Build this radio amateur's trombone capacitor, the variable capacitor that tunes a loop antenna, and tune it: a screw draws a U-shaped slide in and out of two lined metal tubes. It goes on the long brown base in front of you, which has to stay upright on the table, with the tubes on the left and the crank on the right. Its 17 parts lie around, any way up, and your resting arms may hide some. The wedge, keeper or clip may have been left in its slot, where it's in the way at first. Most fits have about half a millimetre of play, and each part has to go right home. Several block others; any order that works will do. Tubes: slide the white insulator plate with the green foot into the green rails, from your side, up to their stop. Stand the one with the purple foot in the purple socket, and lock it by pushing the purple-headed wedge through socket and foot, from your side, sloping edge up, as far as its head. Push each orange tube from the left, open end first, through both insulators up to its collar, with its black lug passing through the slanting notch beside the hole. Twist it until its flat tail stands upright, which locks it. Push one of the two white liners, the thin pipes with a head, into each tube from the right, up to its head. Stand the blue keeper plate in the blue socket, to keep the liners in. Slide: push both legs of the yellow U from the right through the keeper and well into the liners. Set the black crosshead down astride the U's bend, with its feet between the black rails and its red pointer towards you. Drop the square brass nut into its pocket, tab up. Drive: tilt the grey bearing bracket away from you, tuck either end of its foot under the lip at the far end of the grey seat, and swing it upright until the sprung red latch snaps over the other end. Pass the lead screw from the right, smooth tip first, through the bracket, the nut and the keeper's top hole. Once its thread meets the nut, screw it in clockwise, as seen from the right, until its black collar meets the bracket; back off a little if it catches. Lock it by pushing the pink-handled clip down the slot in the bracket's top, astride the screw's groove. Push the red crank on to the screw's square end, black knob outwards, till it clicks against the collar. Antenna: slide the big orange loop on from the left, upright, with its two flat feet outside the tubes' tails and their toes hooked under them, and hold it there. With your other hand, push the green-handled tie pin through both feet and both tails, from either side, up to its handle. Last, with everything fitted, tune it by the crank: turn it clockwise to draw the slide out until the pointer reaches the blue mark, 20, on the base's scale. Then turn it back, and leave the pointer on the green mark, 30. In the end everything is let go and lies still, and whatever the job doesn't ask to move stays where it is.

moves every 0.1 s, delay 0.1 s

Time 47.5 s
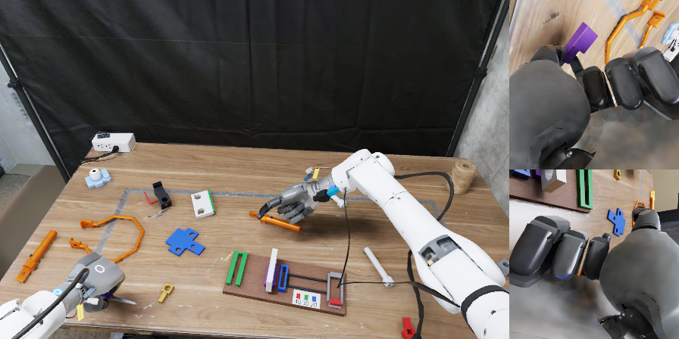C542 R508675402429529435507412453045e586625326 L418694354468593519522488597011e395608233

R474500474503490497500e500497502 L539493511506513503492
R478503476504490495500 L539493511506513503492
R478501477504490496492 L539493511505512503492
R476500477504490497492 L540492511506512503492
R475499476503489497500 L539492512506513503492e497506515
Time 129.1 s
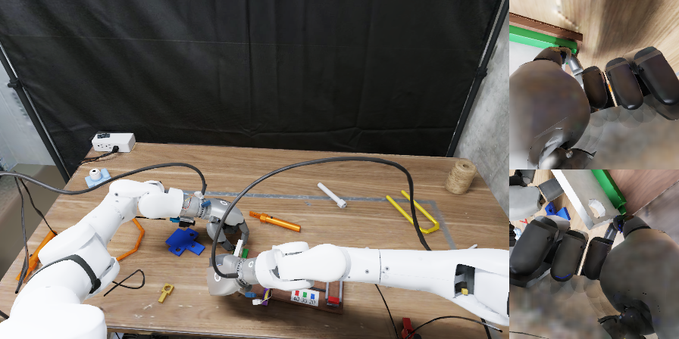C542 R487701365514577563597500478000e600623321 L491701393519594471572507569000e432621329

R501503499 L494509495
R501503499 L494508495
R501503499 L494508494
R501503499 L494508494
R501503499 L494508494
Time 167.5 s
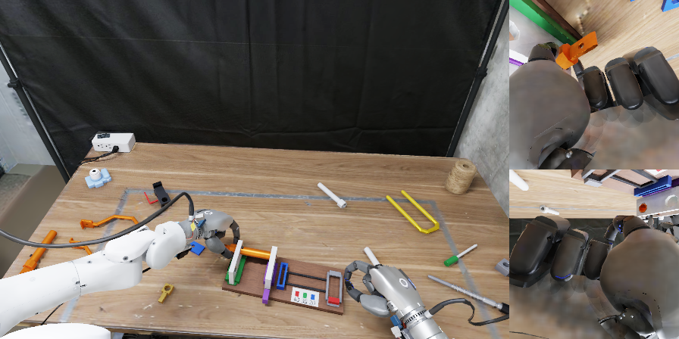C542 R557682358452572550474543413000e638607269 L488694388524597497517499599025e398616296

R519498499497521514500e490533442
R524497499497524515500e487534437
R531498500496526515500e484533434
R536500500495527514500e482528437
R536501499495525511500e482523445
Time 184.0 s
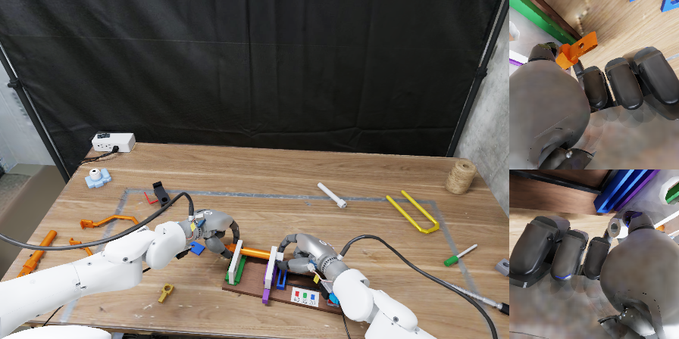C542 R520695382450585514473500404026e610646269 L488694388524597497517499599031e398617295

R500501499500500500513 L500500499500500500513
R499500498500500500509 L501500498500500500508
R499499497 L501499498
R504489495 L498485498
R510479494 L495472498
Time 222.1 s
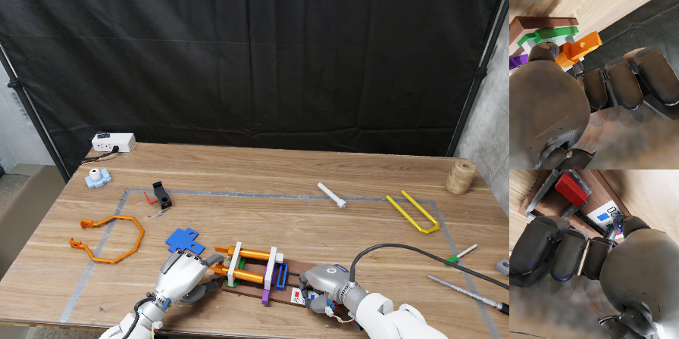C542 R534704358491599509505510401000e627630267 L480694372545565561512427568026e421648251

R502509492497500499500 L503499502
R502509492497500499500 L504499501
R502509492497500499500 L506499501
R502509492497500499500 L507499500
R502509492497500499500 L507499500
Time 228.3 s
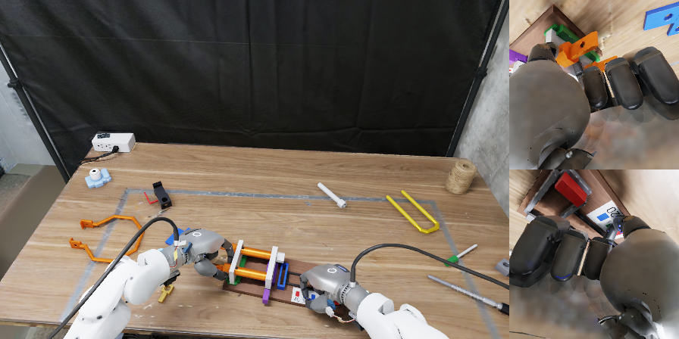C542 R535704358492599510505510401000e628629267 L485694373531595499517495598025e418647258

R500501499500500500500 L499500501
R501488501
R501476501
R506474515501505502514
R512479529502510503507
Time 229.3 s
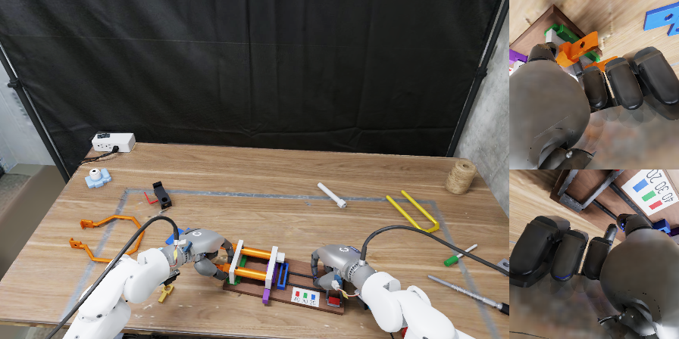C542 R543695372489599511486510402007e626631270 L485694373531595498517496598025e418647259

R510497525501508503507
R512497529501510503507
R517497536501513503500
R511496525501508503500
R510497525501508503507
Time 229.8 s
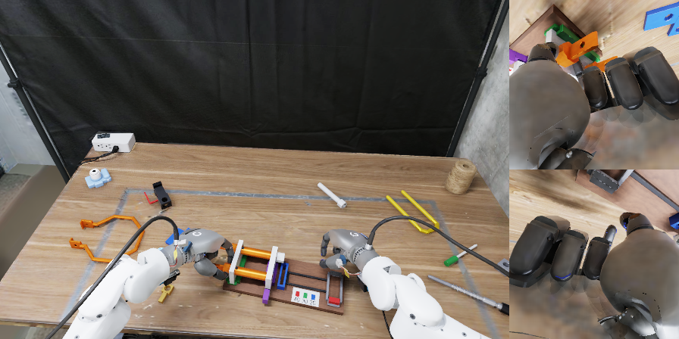C542 R550695385486598514470510405012e621636273 L485694373531595498517496598025e418647259

R513497530501510503507
R516496535501512504500
R511496525501508503500
R511497525501508503506
R513498529501511503506
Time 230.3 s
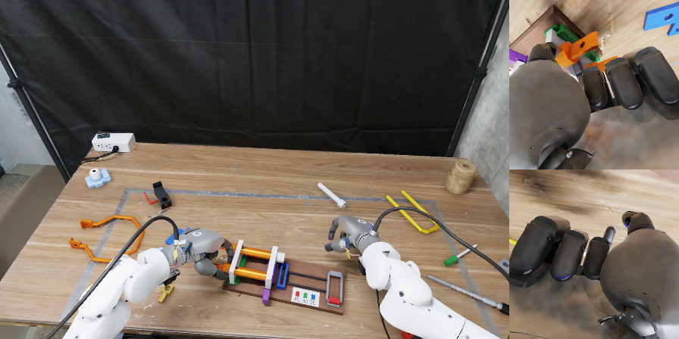C542 R556695397484597517455508411021e615640278 L485694373531595498517496598025e418647259

R517496536501513504500
R510496525501508503500
R511496525501508502507
R513497529500510503507
R515496535501512504500
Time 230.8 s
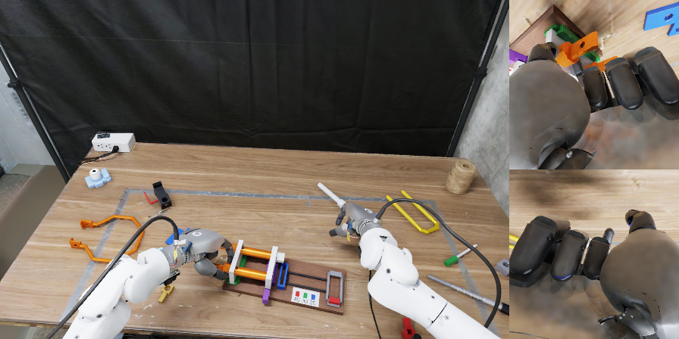C542 R563694410483596520440506420029e608644285 L485694373531595498517496598025e418647259

R511496525501508503500
R511497525501509503507
R514498530500511503507
R515496533501511504500
R511495525501508503500
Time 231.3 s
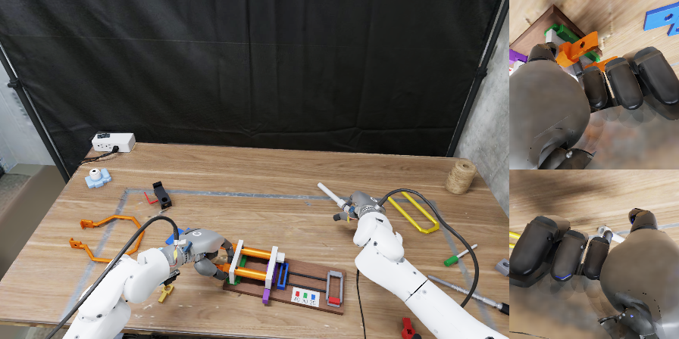C542 R570693424482595524427503432035e600645293 L485694373531595498517496598025e418647259

R509497520501507502506
R507498519500507502506
R508498518500506502500
R507497515501505502500
R506498512501504501500
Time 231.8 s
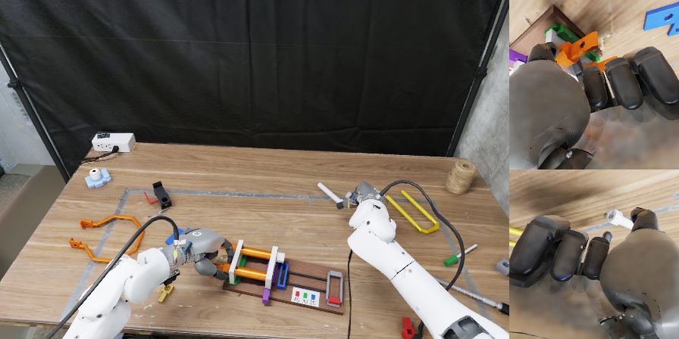C542 R575693432482595527420502440040e593644300 L485694373531595498517496598025e418647259

R503499509500503501500
R502498509500503501500
R503497509501503501500
R503498508
R503499507500502501500
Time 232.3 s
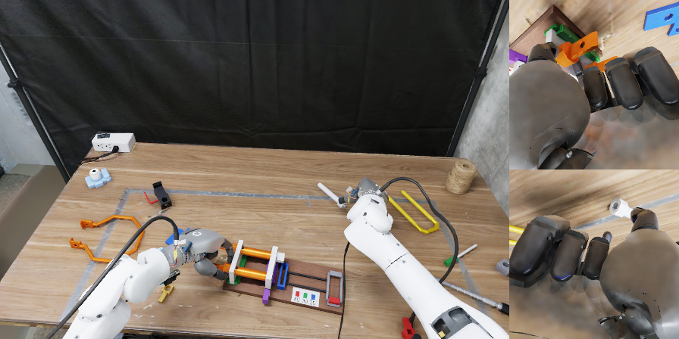C542 R576693435482594528418501443040e590644303 L485694373531595498517496598025e418647259

R502498505
R500497504e494502500
R500499502e495502499
R498501500
R499502498
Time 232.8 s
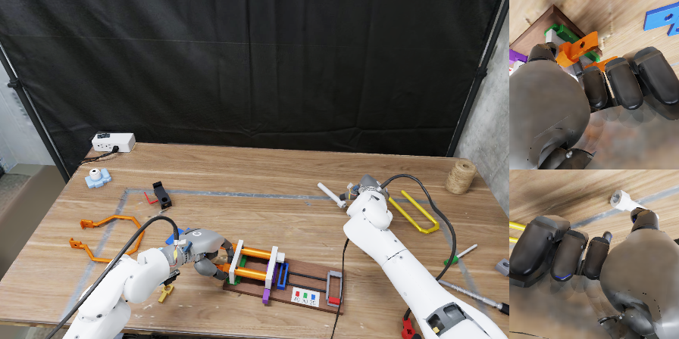C542 R577692437482594528417501445040e588644305 L485694373531595498517496598025e418647259

hold
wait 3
R499511503500501501500
R498519506
R497521505
R498515505500501500500
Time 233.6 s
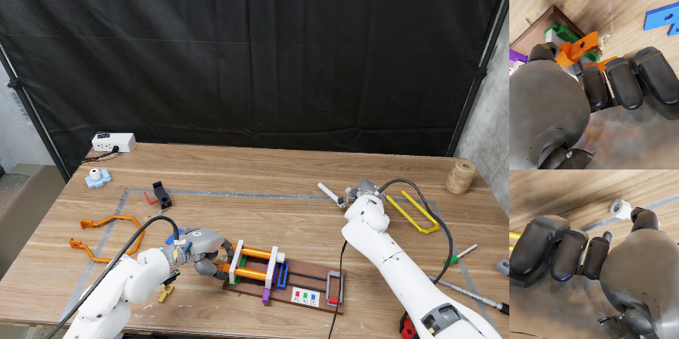C542 R576698438481594528416500445040e586644305 L485694373531595498517496598025e418647259

R498511506
R497510505
R498508504
R499505503
R499504503
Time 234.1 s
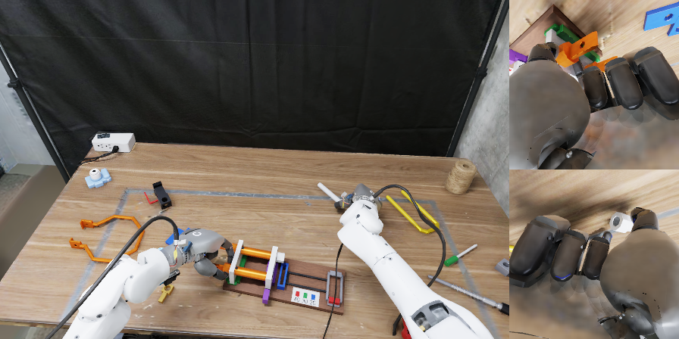C542 R576703439482594528416500446040e583644307 L485694373531595498517496598025e418647259

R498504504
R498505504
R498504503
R499502502500501500487
R499500502500501500487
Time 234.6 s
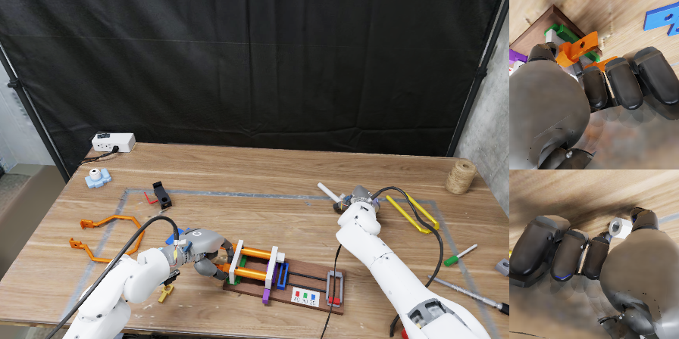C542 R575705441482594529416500446036e581644307 L485694373531595498517496598025e418647259

R499500501500500500480
R500500500500500500487
hold
hold
hold
R500500500500500500482
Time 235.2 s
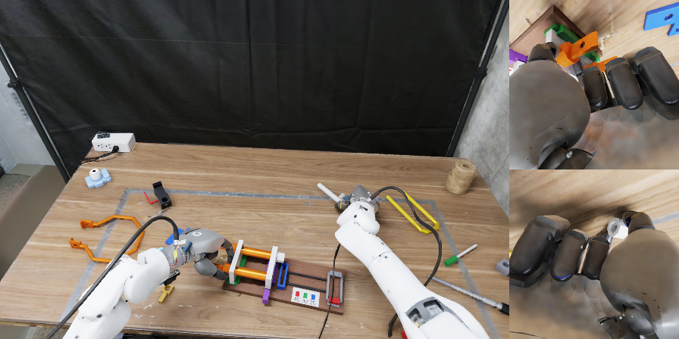C542 R575705441482594529415500447021e581643308 L485694373531595498517496598025e418647259

R500500500500500500482
R500500500500500500482
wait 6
R499485500
R499471499
R496464489502496500490
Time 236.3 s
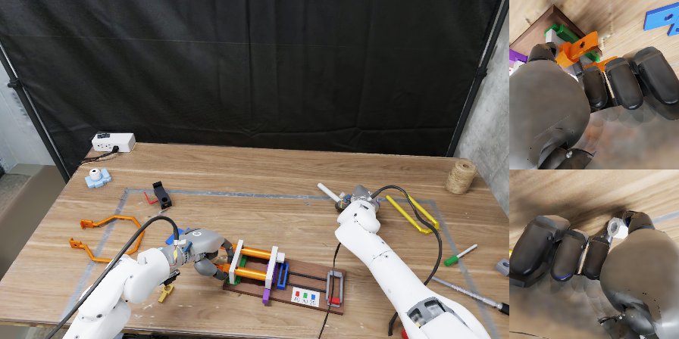C542 R575701440482594528415499447021e584644305 L485694373531595498517496598025e418647259

R492467478502493500490
R488477457501488500490
R483481444500485500490
R484488442500485500490
R485492448500486500490
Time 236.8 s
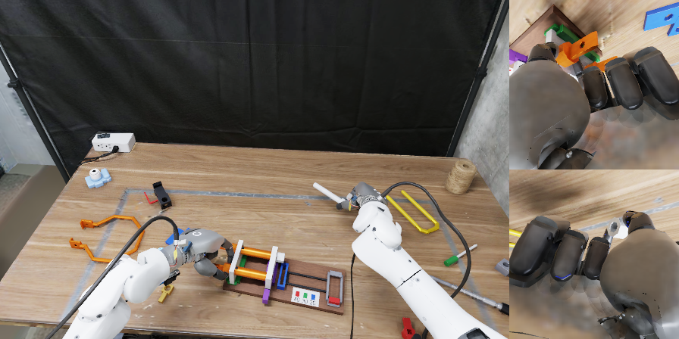C542 R568689421476594525427499432021e599646291 L485694373531595498517496598025e418647259

R486495448500487500490
R486496446501486500490
R485498443500485501490
R486499442500486500490
R487498445500487500490
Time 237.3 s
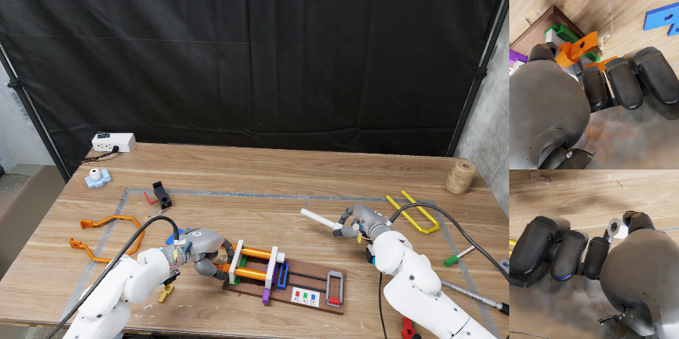C542 R560686395470593519446499416021e614642270 L485694373531595498517496598025e418647259

R486499446500486500490
R488501446500486500490
R488504444501486500490
R487511446500486500490
R487516448499487500490
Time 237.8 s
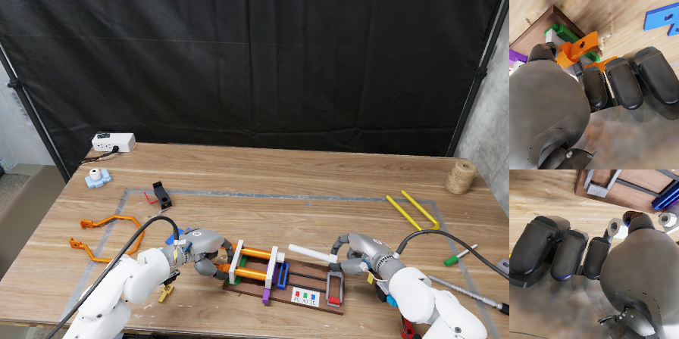C542 R550687369464593512468500405021e623634252 L485694373531595498517496598025e418647259

R487522465500492500490
R485525479500495500490
R490518490e499502502
R495507496
hold
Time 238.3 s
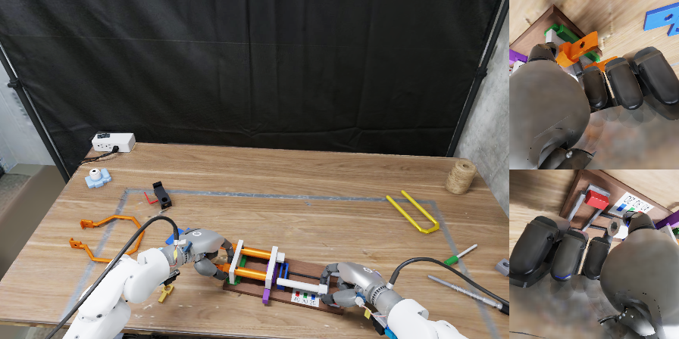C542 R545695359463593508477499403021e625630247 L485694373531595498517496598025e418647259

hold
hold
R498499502
R496498502500501499490
R494498502
R491497501500502501490
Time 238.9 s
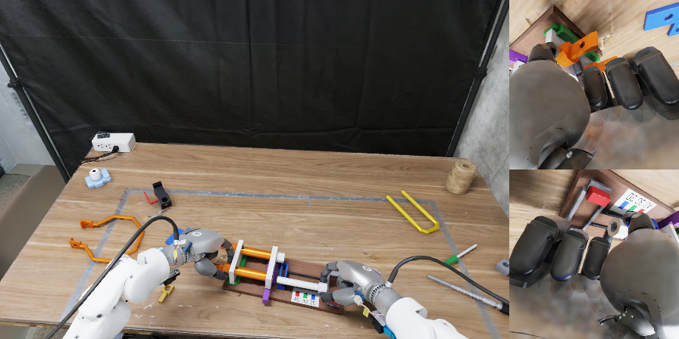C542 R544695360465593509476500403021e625631248 L485694373531595498517496598025e418647259

R494498501
R496499500
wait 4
R499499499
R498499499
R497499500
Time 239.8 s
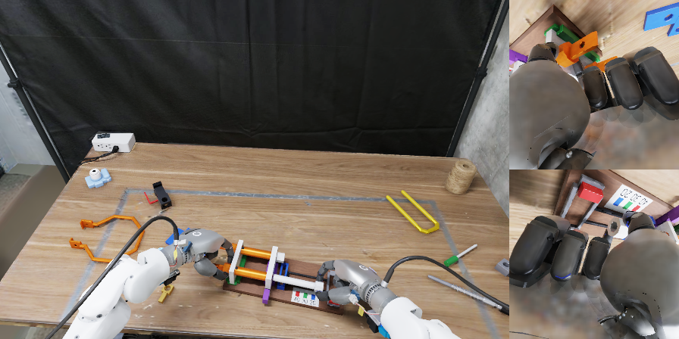C542 R543694360464593510474500403021e624632248 L485694373531595498517496598025e418647259

R496500500
R495500501
R495500500
R494500500
R500500500
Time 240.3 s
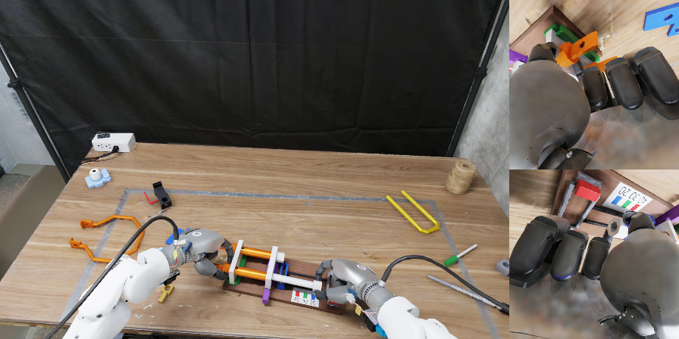C542 R542695361465593510474500404021e623633249 L485694373531595498517496598025e418647259

R500500500500500500490
hold
hold
hold
hold
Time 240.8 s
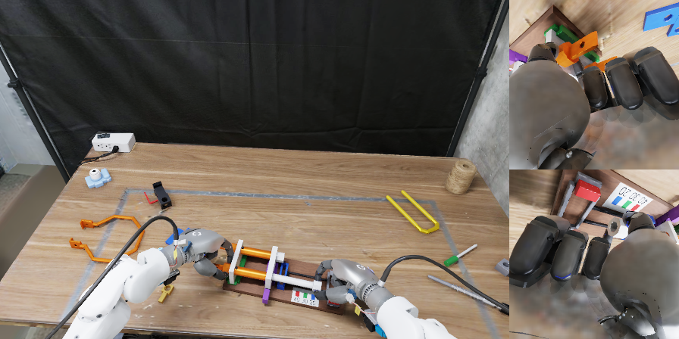C542 R542695361465593510474500404021e623634249 L485694373531595498517496598025e418647259

R502500499
R505500499
R505500499
R504500500
R502500500
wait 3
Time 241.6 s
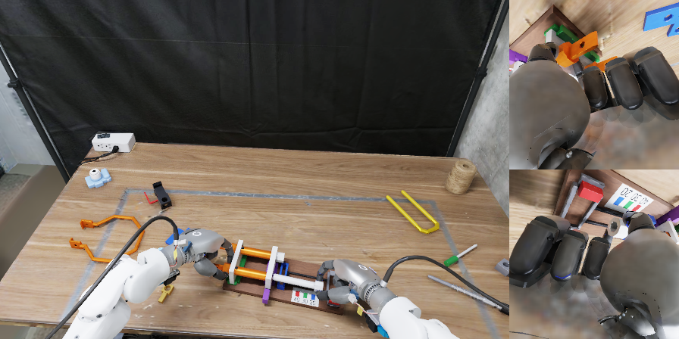C542 R543694361465593510474500404021e623633248 L485694373531595498517496598025e418647259

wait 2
R500501500
R499501500
hold
R498502500
R497501501
R497501501
R496501501
R495501500
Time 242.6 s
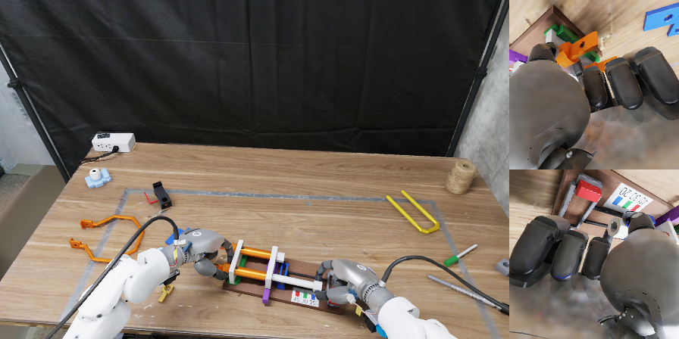C542 R542695361465593510474501404021e623633249 L485694373531595498517496598025e418647259

R495501500
R494501500
R494500499
R495500499
R495499499
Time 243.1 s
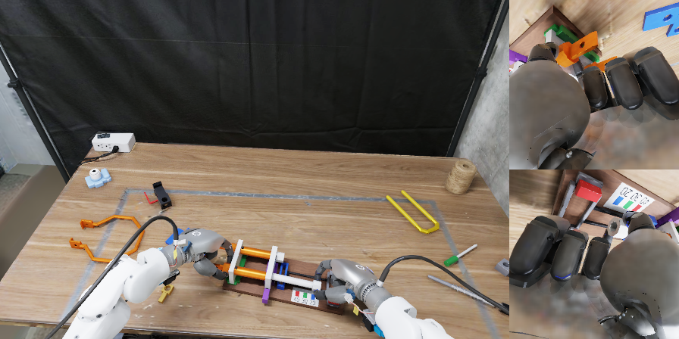C542 R542695361466593510473501404021e622634249 L485694373531595499517496598025e418647259

R495499499
R495499499
R495499498
R495499498
R495499499
R495499498
R495499498
R496500497
R496500497
R496499497
R495499497
R495499497
R495498497
R495498497
R495498497
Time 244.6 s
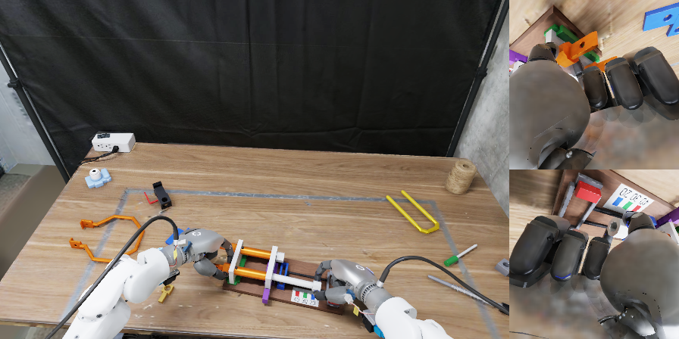C542 R542695361466593510473501404021e622634249 L485694373531595498517496598025e418647259

R495498497
R495498497
R495498497
R495498497
R495498497
R496498498
R496498498
R496498498
R496499498
R497499499
R498499499
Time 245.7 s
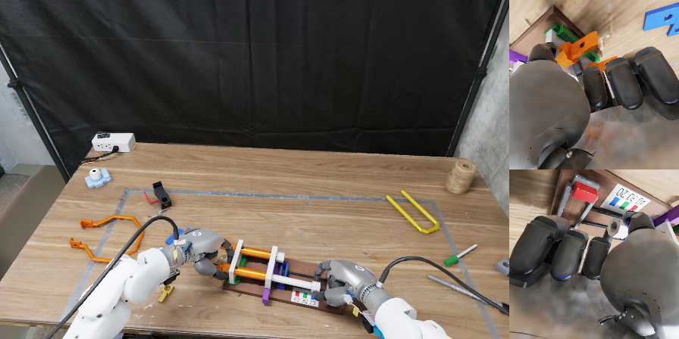C542 R541695360465593510473501404021e622634249 L485694373531595498517496598025e418647259

R498500499
R498500499
R498500499
R498500499
R498500499
R498500499
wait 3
R498500500
R497501501
R497501502
R497501502
R496501502
R496501502
R495501502
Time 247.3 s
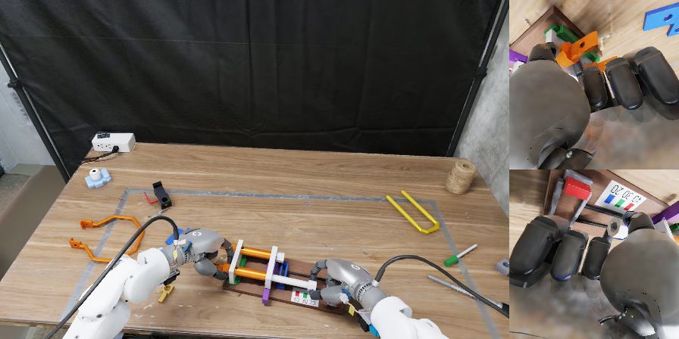C542 R538695361465593510474500403021e621636250 L485694373531595498517496598025e418647259

R494501502
R495501502
R495501502
R495501502
R494501502
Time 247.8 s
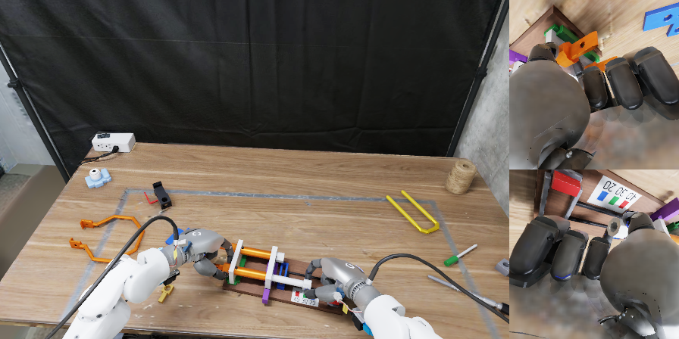C542 R535695362465593510474501404021e619638251 L485694373531595499517496598025e418647259

R492501502
R500500500
R500500500 L502501499
L502501499
hold
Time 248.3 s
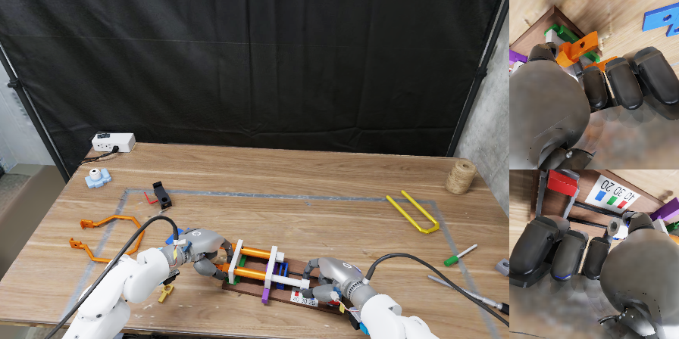C542 R534695362465593510474500404021e618639252 L485694373531595499517496598025e418647259

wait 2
R501501501
R501501502
R498501502
R496501503
R494501503
R494501503
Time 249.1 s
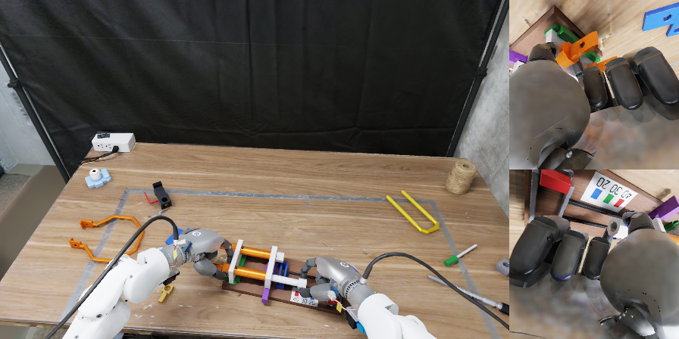C542 R532695363465593510474500403021e617640253 L485694373531595499517496598025e418647259

R497501502
R496501502
R495501502
R493500502
R493501502
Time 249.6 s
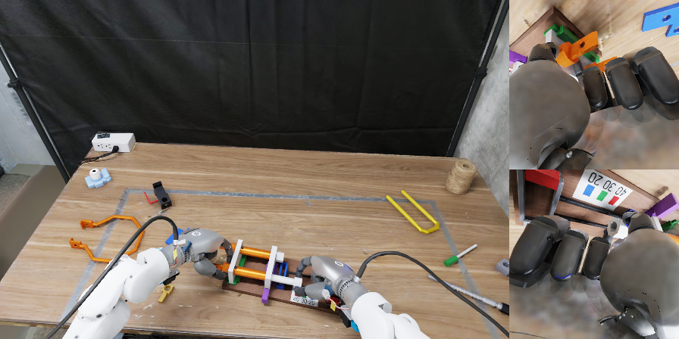C542 R530695363465593510474500403021e616642254 L484694373531595499517496598025e418647259

R494501502
R495501502
R494501502
R493501502
R493501502
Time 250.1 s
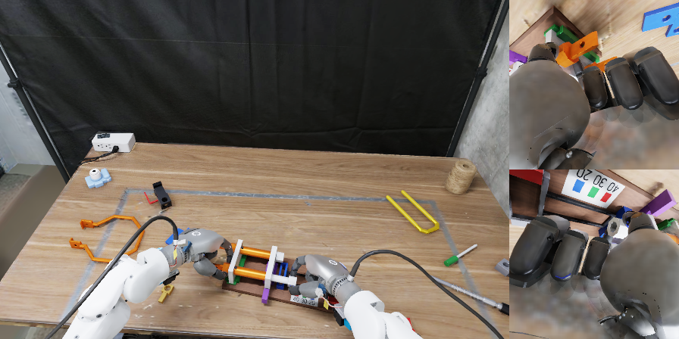C542 R526695364465593510474500403021e613644256 L484694373531595499517496598025e418647259

R495501502
R495501502
R495501502
R494501502
R494501502
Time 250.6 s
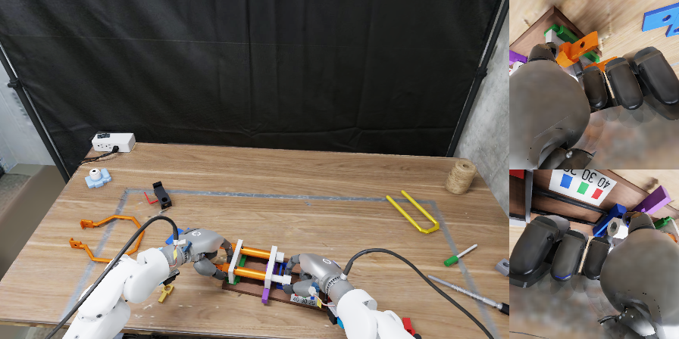C542 R523695365465593510474500403021e611646258 L484694373531595499517496598025e418647259

R495501502
R496501502
R495501502
R494501502
R494501502
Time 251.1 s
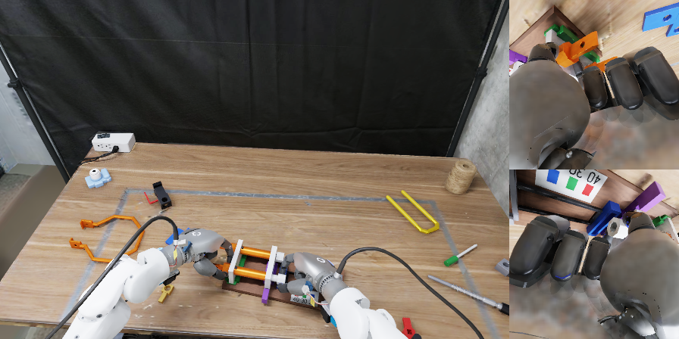C542 R520695366465593510474500403021e608647259 L485694373531595499517496598025e418647259

R496501502
R496501502
R495502502
R495502502
R496502502
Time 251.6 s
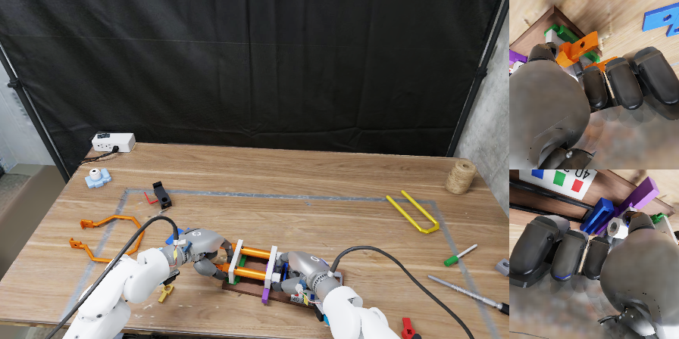C542 R516695366465593510474501403021e606649261 L485694373531595499517496598025e418647259

R498501501
R500500500
R500500500 L501500498
L501500498
L501500499
hold
L501500500500500500490
R500500500500500500514 L501500499500500500509
R501500499
